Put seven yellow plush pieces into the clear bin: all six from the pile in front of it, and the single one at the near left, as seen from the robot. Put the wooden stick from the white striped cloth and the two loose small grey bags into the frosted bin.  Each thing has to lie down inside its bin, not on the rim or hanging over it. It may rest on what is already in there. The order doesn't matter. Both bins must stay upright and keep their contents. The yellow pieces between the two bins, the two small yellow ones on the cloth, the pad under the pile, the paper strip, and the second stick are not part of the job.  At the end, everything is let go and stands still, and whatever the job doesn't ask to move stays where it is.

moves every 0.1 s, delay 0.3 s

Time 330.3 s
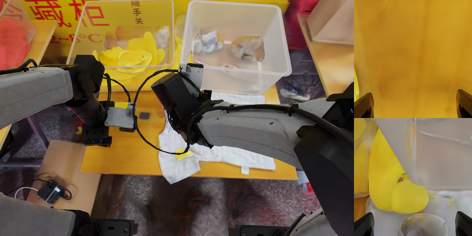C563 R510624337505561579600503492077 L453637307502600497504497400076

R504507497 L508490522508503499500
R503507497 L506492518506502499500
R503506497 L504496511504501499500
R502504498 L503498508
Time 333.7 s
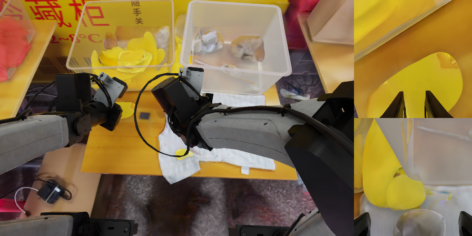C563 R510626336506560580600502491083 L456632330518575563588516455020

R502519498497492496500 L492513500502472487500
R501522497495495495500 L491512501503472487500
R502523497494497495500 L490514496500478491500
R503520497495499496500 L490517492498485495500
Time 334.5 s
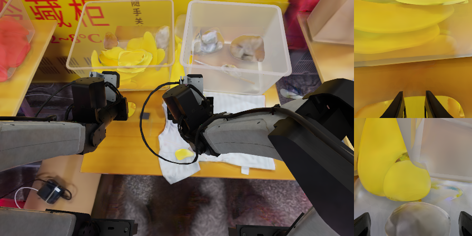C563 R510633335497561579600500504083 L456632337506563578600499493020

R504509500 L494515488497496501500
R504508500 L494517488497496501500
R503508500 L494515488497496501500
R503508499498501499495 L494512489497496501500
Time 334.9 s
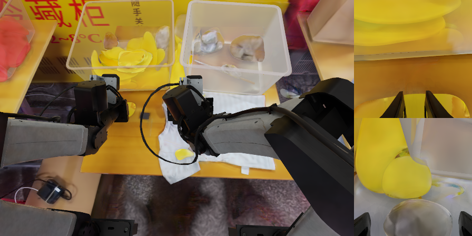C563 R510634335497562578600499505083 L455634337505563578600498495020

R503507499499501499495 L494509490497496500500
R502504500499501499492 L494508490497496500500
R502502500499501500492 L494508490497496500500
R501500500500501500492 L494508490498496500500
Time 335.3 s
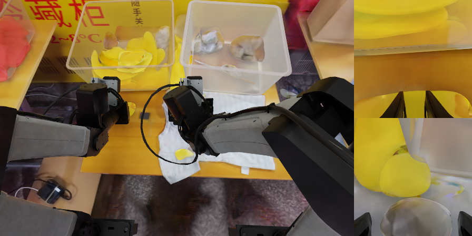C563 R511635335498563578600498505080 L455636336505563578600498495020

R501500501500500500492 L494508490498497501500
R501500501500500500492 L495507491497497501500
R500500500500500500492 L496507492497498501500
R499500500500500500492 L497506493497498501500
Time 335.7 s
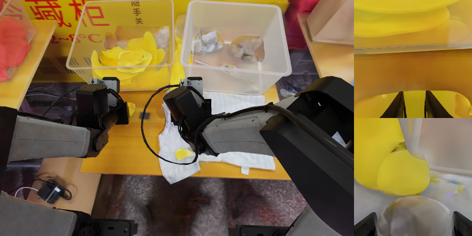C563 R511636335498564577600498504069 L455636336504562578600498496020

R499500500500500500492 L497505494
R498500500500500500492 L498505495
R499500500500500500492 L498505496
R499500500500500500492 L498505496
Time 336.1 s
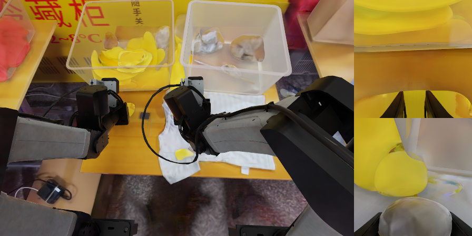C563 R512636335498564577600498504057 L455636335503562578600498498020

R499500500500500500492 L498505496
R499500500500500500495 L499505496
R499500500500500500495 L499505496
R499500500500500500506 L498505496
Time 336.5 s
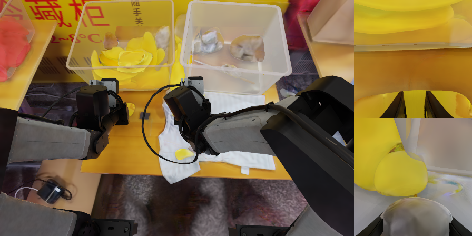C563 R512636335498564577600498504051 L454636335502562578600498498020

L499505496
L499505496
L499505496
L499505496
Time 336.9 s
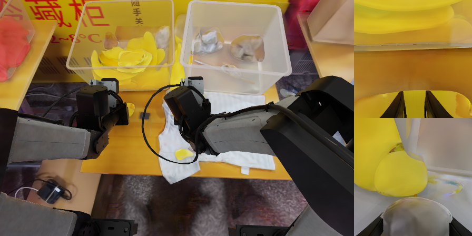C563 R512636335498564577600498504051 L454636335502562578600498498020

L499505496
L499505496
L499505496
L499505493
L499506490
L499507485496500500500
L500507483495501500500
L501507478494501500500
L502507474493502500500
L503507472492502499500
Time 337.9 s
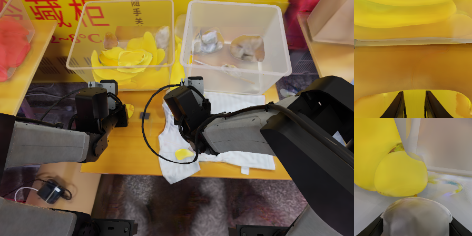C563 R512636335498564577600498504051 L454636333501563578600499500020

L504507474492502499500
L505507480494502499500
L505506483495502499500
L504506484495502499500
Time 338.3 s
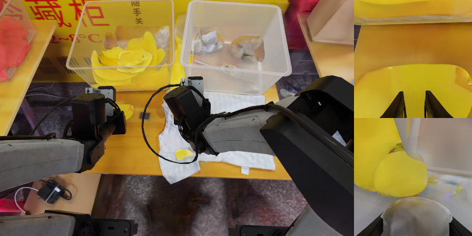C563 R512636335498564577600498504051 L453637326500567575600499500020

L504506484495502499500
L504506485495503499500
L505506487496503499500
L505506488496503499500
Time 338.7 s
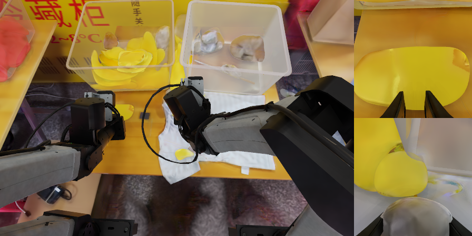C563 R512636335498564577600498504051 L453637322500569572600499501020

L505504489496503499500
L505503491497503499500
L505503493498503499500
L506502496499503499500
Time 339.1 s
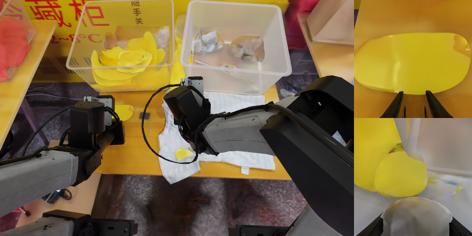C563 R512636335498564577600498504051 L453638318500572570600499501020

L506502496499503499500
L505502497498503499500
L505503497498503499500
L505502498499503499500
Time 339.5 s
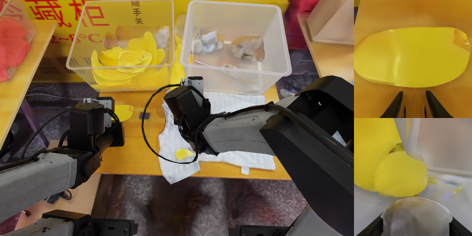C563 R512636335498564577600498504051 L453638317500572569600499501020

L504502498
L504502498
R500497499 L504497500501502499500
R500495497501500501500 L505492502503502499500
R499491496502500502500 L504489503503506499500
R499487494503500502500 L503486506504510498500
R499477491503500502500 L504483510505517498500
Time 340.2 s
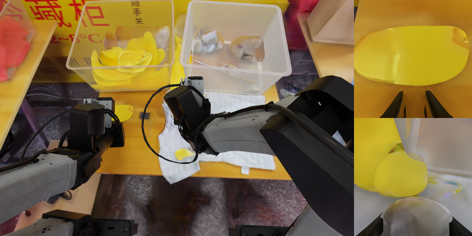C563 R512636335499564577600498504051 L453638316500572569600499501020

R500466489503500502500 L504480513507522498500
R501452491504500503500 L505479515508524499540
R500443494505501504500 L506477517509525499540
R498444497506501504500 L506476518510522499540
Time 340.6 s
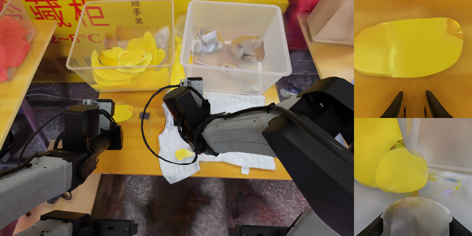C563 R512635334499565576600497504051 L453638315507574567600497493020

R495439503508501506500 L505475521511522499530
R495435505508501506500 L505473523511522499519
R497437506507501506500 L504473524511521499505
R498436510508501506500 L504472525513521499500
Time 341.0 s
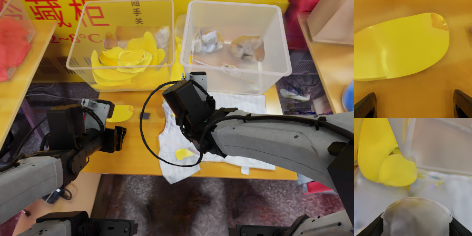C563 R513625330501567574600495504051 L454638314521574564596495474078

R501437513507500506500 L503472525513522499500
R502441514507500506500 L502472524513520499500
R505444521506498505500 L501471526514523499500
R506447526504496505500 L500471526515525499500
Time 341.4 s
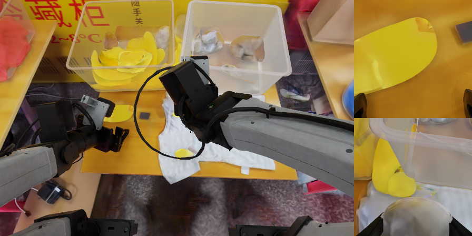C563 R513612331500566575600495504051 L455637315534573560590492458089

R508456532500492504500 L500471528516527499500
R507466536498489503500 L500470528518529499500
R505484537495485502500 L499471529519529499500
R503497535492482501500 L497473529520529499500
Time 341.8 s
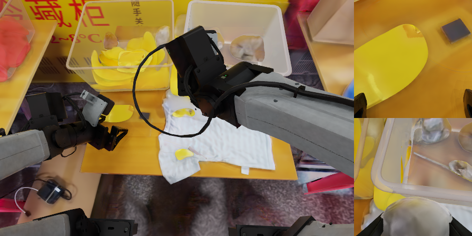C563 R516599338500566575600497502051 L456635316548571551580488442089

R501504533491480501500 L497475529520528499500
R499504533491479502500 L495478530521528499500
R498506532492479502500 L494482529522528499500
R498508531493479503500 L493487529522527499500
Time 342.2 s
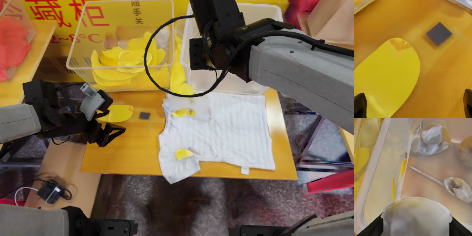C563 R521597349495571570600498508051 L457634318561568540565486425089

R498511529494480503500 L493489526522524499500
R498513527494480503500 L493491525522521499500
R498515525495482503500 L492491523520516500500
R498516524496483503500 L492492523518512500500
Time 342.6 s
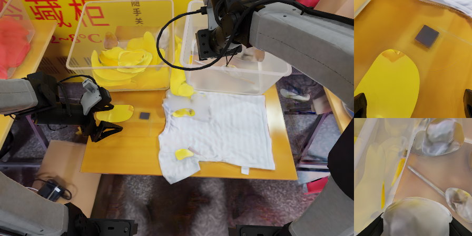C563 R524605361486582556597501524051 L457633320574563522539487409089

R498518521499486503500 L492491522516508500500
R499520520501489503500 L492491521514506499500
R499520515503492503500 L492490520513503499500
R498516513504494504500 L492489520512501499500
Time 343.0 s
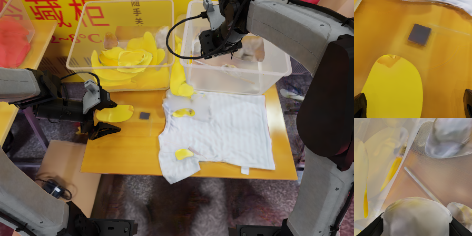C563 R526616369479587544593505536051 L457634320578561514522493403089

R498512509504495503500 L492489520511500498500
R499515502501496503500 L493489520510499498500
R499518497500497502500 L492489520510499498500
R500518495499497502500 L494491516508499499500
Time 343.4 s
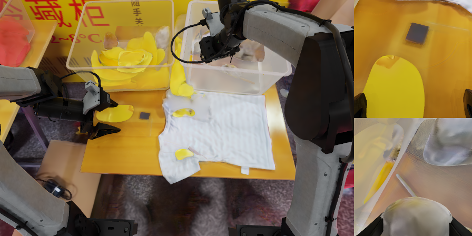C563 R527624374476587543591505540051 L457635320578561512518496402089

R500514496500497502500 L496494510505500499500
R500511496500497502500 L499497505
R499510496500497502500 L499499503
R499510496500497502500
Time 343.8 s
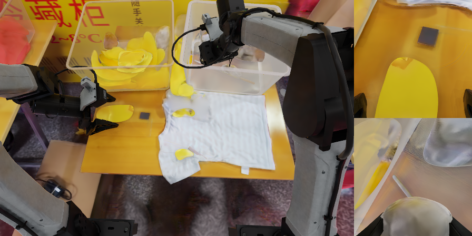C563 R527629374475587543591505541051 L456632324579559516518502402089

R499509496500497502500
R499508495500497502500
R499506496500497502521
R499504497500497502521
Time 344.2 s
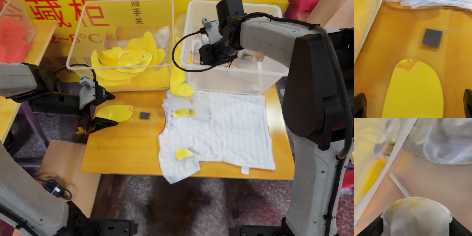C563 R527632374475587544591505541051 L456632325580558517518504402089

R498502497500497502512
R499502498500498502500
R499502498500498502500
R499502498500498502500
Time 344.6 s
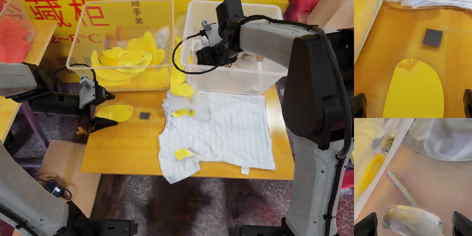C563 R527633373475587543591505541071 L456632325580558517518504402089

R499502497500498502500
R499501498
hold
R499497500
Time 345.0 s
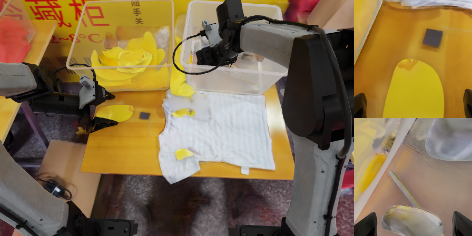C563 R527633373474587543591506542071 L456632325580558517518504402089

R500497500
R500497500
R500497501
R500496501
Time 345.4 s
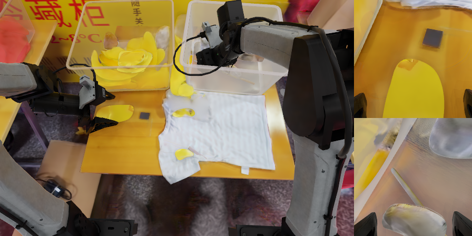C563 R527634372473586542590507543071 L456632325580558517518504402089

R500497501
R500497501
R500497501
R500497501
R500497501
R500497501
R500497501
R501497501
R500497501
R500497501
R500497501
R500497501
R500497501
R500497501
R500497501
R500497501
R500497501
R501487502
R501477503
R501462502500501499500
R501448504502502499500
R501448505504503499500
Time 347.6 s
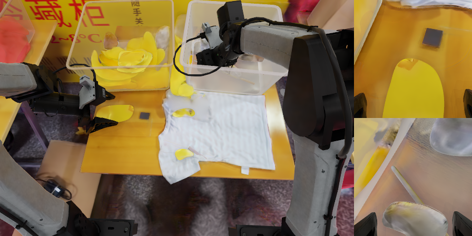C563 R527634371473587541590508543071 L456632325579558517518504402089

R503450500504503498500
R505455491501504498500
R504462490500504498500
R504461487501504498500
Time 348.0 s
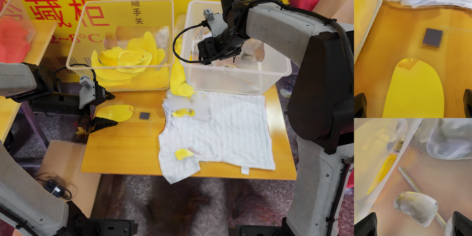C563 R527622371474588539590508542071 L456632325579558517518504402089

R505461483500505498500
R504471487501504498500
R504472487501504498500
R505475481500504498500
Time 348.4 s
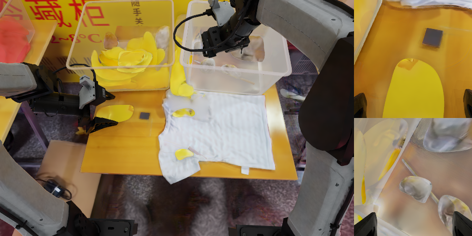C563 R530611365477590538591507540071 L456632325579558517518504402089

R506476474498505498500
R506475470498505498500
R506482465496505497500
R506489463495504496500
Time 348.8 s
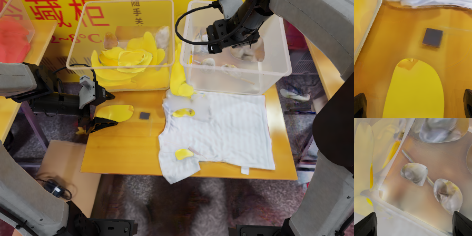C563 R532602360480590538593505537071 L456632325579558517518504402089

R506494462495504496500 L499503500
R507495462495504496500 L498505500499499500500
R507495462495504497500 L498508499497499499500
R507495462496504497500 L498510498496500499500
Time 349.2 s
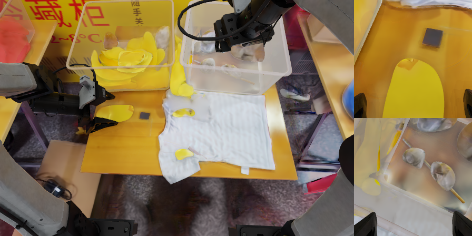C563 R535592350483591538594504533071 L456632325579558517518504402089

R507498463496504497500 L500510498496500499500
R506500467496503497500 L500508498
R505503472495503497500 L501506498498500499500
R504506477495503497500 L501505498
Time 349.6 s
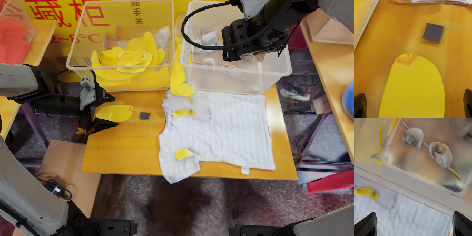C563 R538587338486592537595503531071 L455635325580558516519501402089

R503508481495502497500 L501505498
R502508483496502498500 L501503498
R502507486496502498500 L501503498499500499500
R501507487496501498500 L501503497
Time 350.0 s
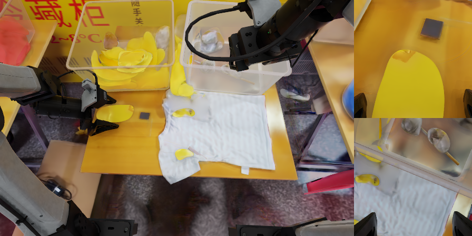C563 R539585330487592537596502529071 L455636324580558514519498402089

R501508487496501498500 L501503497
R501509487496501498500 L501503498
R501509488496501498500 L501503498
R501509489496501498500 L501502498
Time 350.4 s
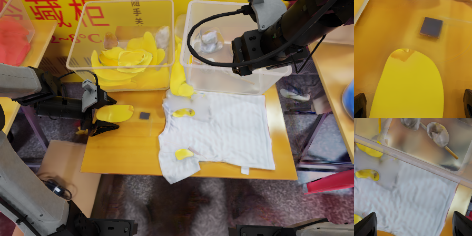C563 R540584326488592536596502528071 L455637324580558514519497402089

R500510492496501498500 L501502498499500499495
R500510494496501498500 L501502498499500499495
R500510495496501498500 L501502498499500499492
R499510495496501498500 L501502498499500500492
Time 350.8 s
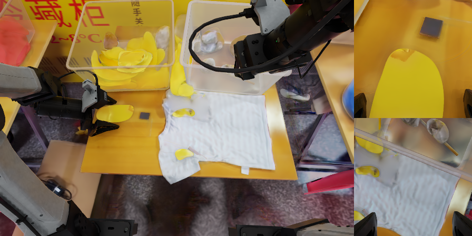C563 R541584324488592537596502528071 L455637324580558514519497402088

R499510495496501498500 L500502498499501500492
R500508496497501498500 L500502497499501501492
R500505498 L500503499499501501492
R500504500 L500502498499500501492
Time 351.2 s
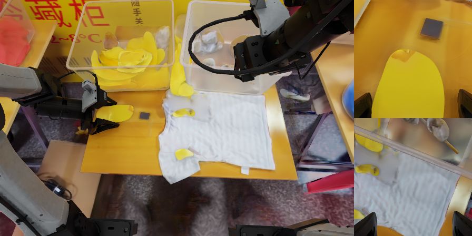C563 R541585323489593536596501527071 L455637324581557514519497402077

R500503500 L500502498499500501492
R500502501 L500502498499500501492
R500502501 L500502498499500501492
R500502501 L500502498499500501492
